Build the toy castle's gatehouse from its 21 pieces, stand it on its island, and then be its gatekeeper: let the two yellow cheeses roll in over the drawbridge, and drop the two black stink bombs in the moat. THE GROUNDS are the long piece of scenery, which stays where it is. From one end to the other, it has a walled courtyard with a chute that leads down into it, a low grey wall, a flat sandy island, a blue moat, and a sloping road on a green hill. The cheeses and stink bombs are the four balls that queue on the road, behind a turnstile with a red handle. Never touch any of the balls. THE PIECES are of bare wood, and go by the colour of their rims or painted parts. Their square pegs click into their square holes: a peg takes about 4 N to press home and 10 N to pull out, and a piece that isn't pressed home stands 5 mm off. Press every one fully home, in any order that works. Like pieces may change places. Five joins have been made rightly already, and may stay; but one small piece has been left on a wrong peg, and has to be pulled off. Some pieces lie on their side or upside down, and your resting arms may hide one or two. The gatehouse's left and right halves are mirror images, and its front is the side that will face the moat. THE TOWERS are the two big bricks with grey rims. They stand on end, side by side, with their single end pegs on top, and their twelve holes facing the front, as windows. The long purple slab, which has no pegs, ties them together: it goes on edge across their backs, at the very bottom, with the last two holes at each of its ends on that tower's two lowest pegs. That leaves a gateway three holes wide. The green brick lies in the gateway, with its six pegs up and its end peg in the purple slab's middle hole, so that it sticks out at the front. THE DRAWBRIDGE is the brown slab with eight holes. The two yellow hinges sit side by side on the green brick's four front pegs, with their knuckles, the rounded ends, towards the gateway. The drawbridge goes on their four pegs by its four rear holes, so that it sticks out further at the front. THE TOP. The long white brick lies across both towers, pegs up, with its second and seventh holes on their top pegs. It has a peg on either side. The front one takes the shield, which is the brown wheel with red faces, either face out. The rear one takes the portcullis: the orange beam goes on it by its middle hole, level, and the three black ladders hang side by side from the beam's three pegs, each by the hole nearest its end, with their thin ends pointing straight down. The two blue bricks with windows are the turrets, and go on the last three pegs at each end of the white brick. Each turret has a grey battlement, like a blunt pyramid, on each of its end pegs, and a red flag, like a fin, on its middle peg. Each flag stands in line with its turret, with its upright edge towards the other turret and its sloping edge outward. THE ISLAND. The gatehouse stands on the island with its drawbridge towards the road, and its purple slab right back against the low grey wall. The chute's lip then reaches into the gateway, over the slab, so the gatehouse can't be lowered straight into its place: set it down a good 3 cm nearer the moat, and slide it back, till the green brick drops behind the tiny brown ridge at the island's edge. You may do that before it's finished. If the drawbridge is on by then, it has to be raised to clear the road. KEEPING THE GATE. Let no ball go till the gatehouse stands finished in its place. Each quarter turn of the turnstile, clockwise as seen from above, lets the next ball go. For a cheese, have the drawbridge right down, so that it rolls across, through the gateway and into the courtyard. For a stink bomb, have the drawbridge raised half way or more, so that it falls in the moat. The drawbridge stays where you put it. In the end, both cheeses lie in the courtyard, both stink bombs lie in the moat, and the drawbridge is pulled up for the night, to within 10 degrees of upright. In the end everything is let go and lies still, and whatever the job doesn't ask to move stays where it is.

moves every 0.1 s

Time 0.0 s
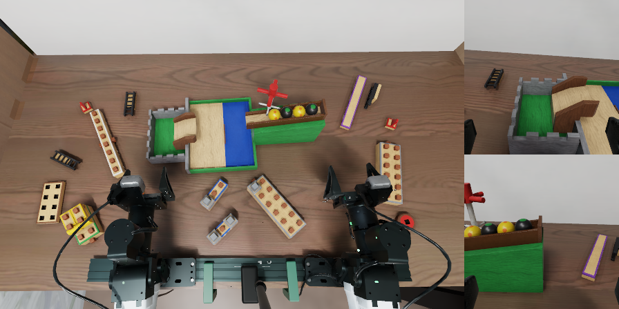C570 R568653304493505600600500507092 L442657304495514599600495506091

R497500500498499502460
R495500500497498504460
R490500500493496508474
R486495500492494511491
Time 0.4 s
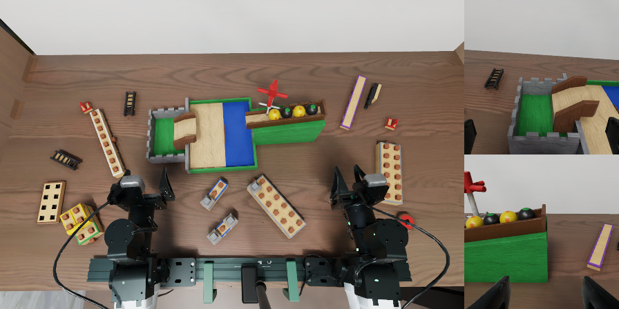C570 R567657305491513599600504509046 L442657304495514599600495506091

R481488499491493514500
R478482499491493517500
R476482499489493518500
R476484499487494519500
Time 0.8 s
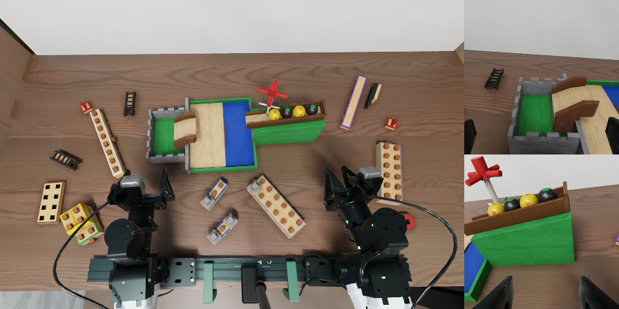C570 R560658304481527594597520514044 L442657304495514599600495506091

R476484499486495519500
R475483499486495519500
R475483499486496518500
R474484500485496518500
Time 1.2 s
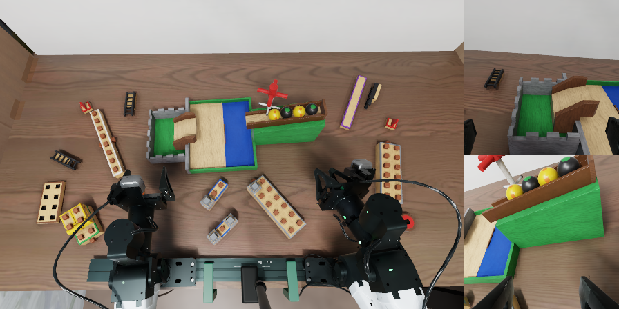C570 R553659303471542586592538512044 L442657304495514599600495506091

R473485500484497517500
R472485499483498517500
R471485499483499516500
R471485499483500516500
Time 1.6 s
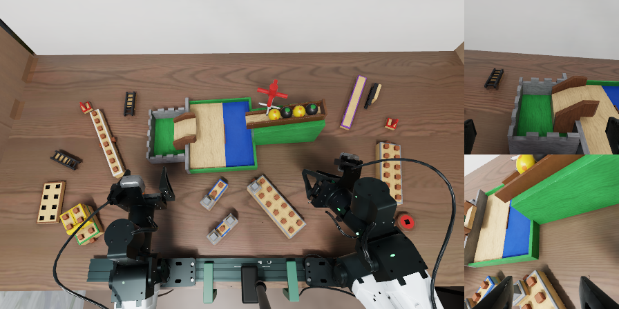C570 R545660302462556573586552505044 L442657304495514599600495506091

R471487499482501514500
R470488498481501514500
R469488498481502512500
R469488498480503512500
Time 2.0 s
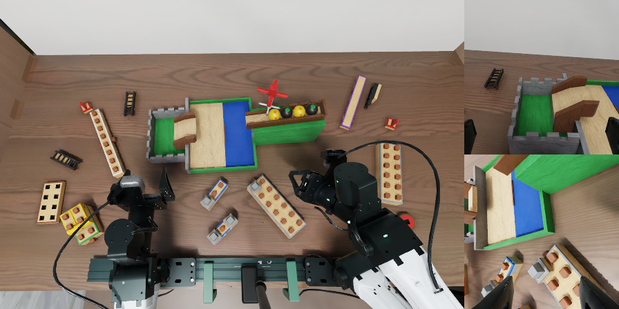C570 R536662300457570557581558490044 L442657304495514599600495506091

R468489497480504510500
R467491497480504509500
R466493495480505508500
R466493495479506507500
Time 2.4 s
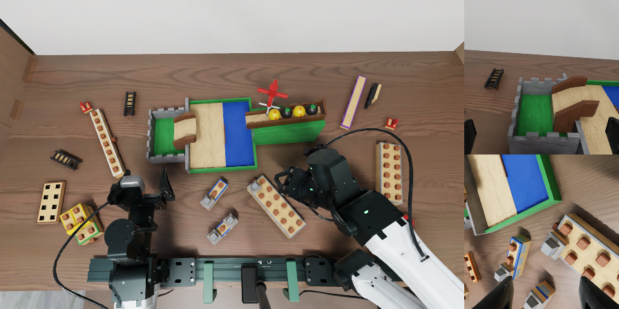C570 R527665297455581538578556473044 L442657304495514599600495506091

R466495493479507505500
R465496493479507503500
R465499491479508501500
R464501490480509500500
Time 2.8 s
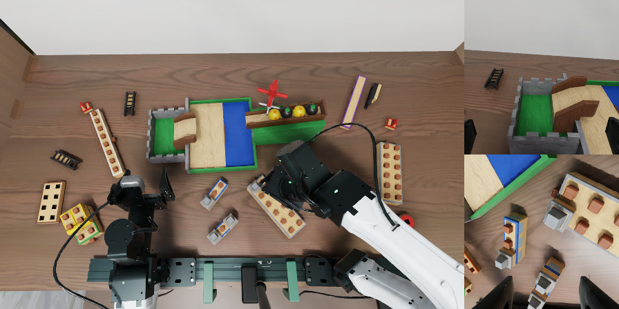C570 R518668293459589518578544455044 L442657304495514599600495506091

R464503488480510498500
R464504486480510497500
R465507485481511495500
R465510483482512494500
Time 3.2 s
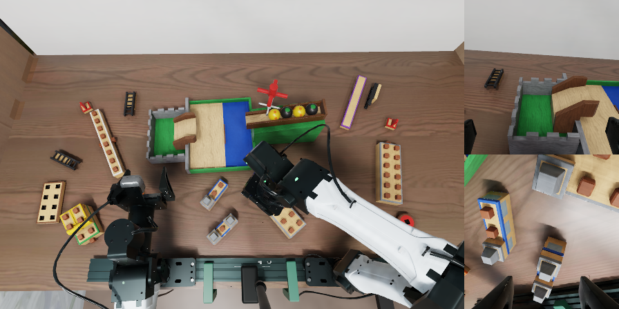C570 R508674287468595500577525441044 L442657304495514599600495506091

R467512482483512493500
R470511483486511493500
R476507488490509494500
R480506490493508496500
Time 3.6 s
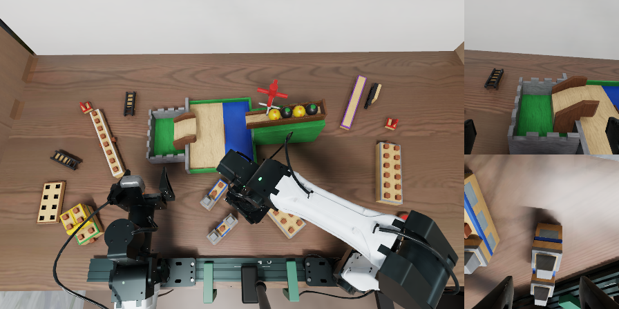C570 R501680281478597487574508433044 L442657304495514599600495506091

R483505493495507497500
R484505493495505498500
R485503495496504498500
R487501496497503499500
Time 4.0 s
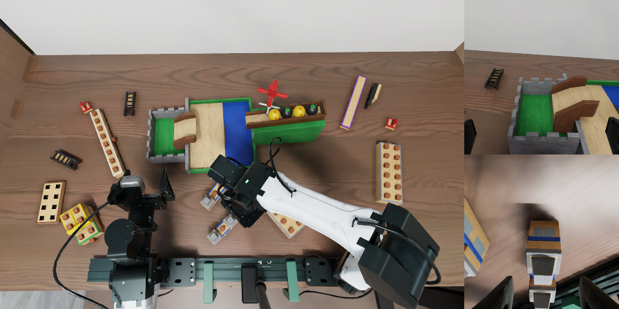C570 R499683278482597483571501429044 L442657304495514599600495506091

R488501497
R489501498
R489503499
R490504498
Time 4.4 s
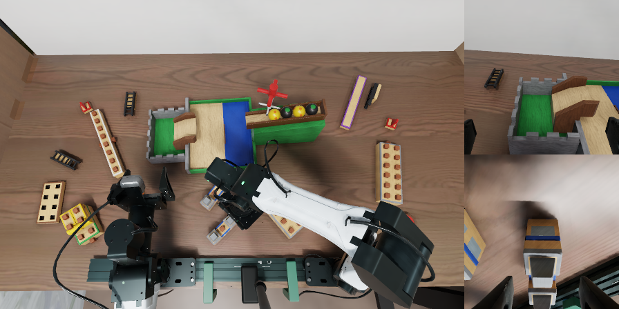C570 R498685277482597482570500428044 L442657304495514599600495506091

R492504498
R494503497
R496503497
R497503498
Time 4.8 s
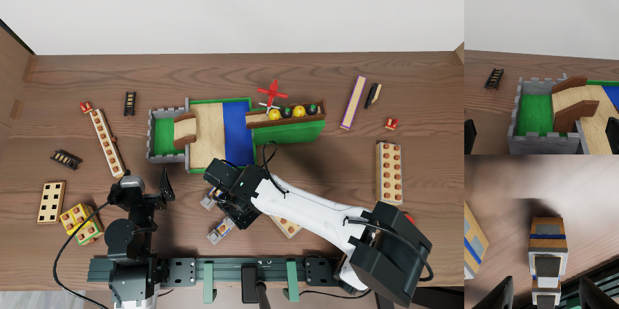C570 R497685277481597483570501428044 L442657304495514599600495506091

R497503498
R497503498
R497503498
R497502498
R498502497
R498500498
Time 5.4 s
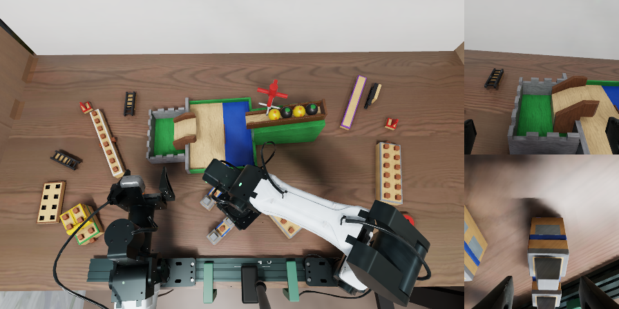C570 R496686277482597482570500428044 L442657304495514599600495506091

R498500499
R498500499
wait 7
R497509498
R496517497500501500500
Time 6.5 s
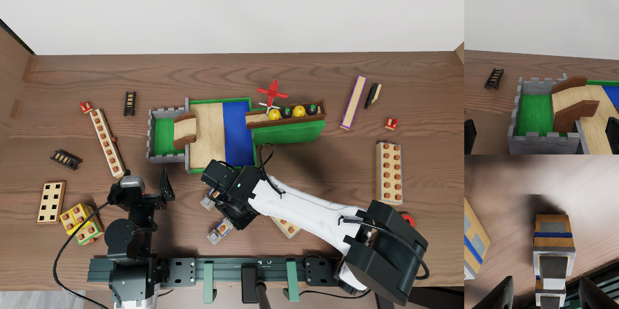C570 R494687277480596483570502428044 L442657304495514599600495506091

R500519494
R505520493498501497500
R503518494
R503517495
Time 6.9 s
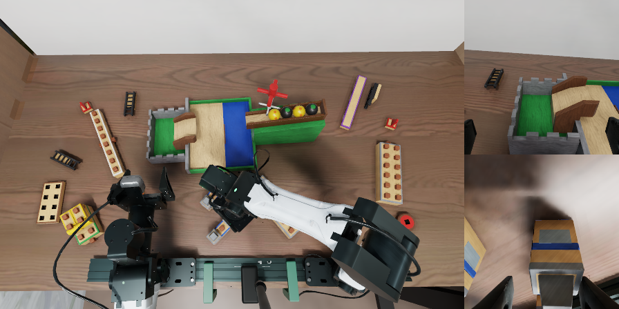C570 R493692276479596483569502428044 L442657304495514599600495506091

R505516494499501497500
R505513495499501497500
R504510496
R505511497
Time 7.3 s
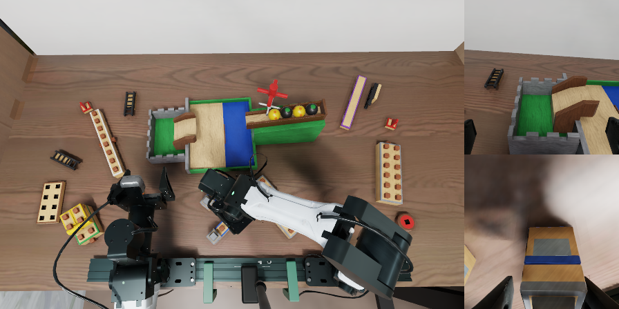C570 R492695275480596482569501428044 L442657304495514599600495506091

R505511497
R505512497
R505510497
R506507497
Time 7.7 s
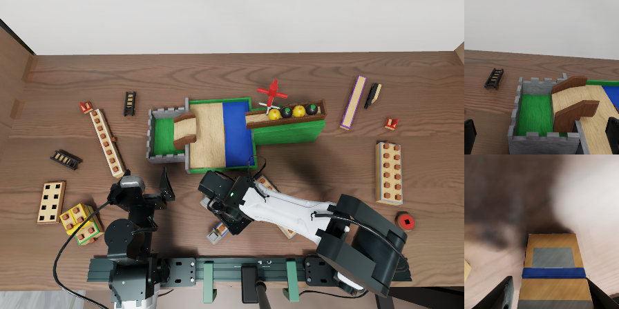C570 R492697275480596482569501427044 L442657304495514599600495506091

R506505498
R506504498
R506504498
R506504498
R506504499
R505503499
R505503499
R505503499
R505503499
R505503499
R505503499
R504502499
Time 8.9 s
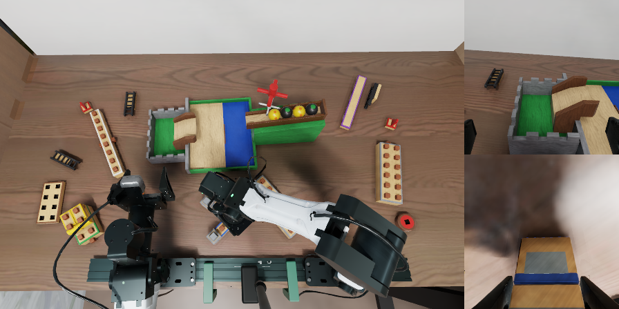C570 R493698274481596482569500427044 L442657304495514599600495506091

R502501500
R501501500
hold
R501500500500500500474
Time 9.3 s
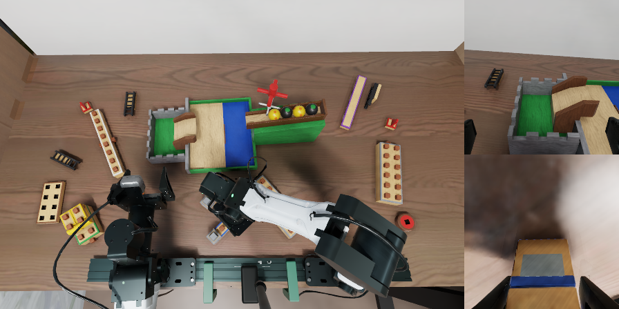C570 R493698274481597482569499427037 L442657304495514599600495506091

R501500501500500500474
R501500501500500500487
R501500501500500500487
R501500501500500500487
R501492500
R501483500
R510473495497501501490
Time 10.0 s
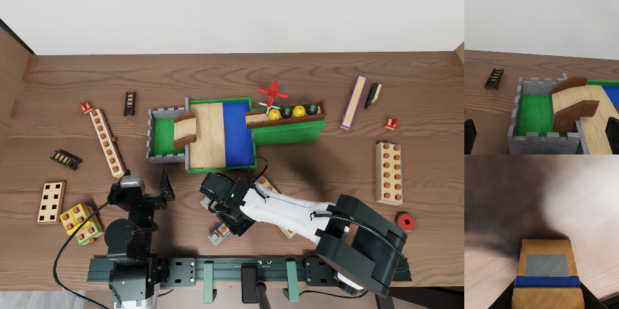C570 R495698273485597479569496427031 L442657304495514599600495506091

R516462492496502503490
R519458503497502507490
R524461512498501508490
R528468517498500507490
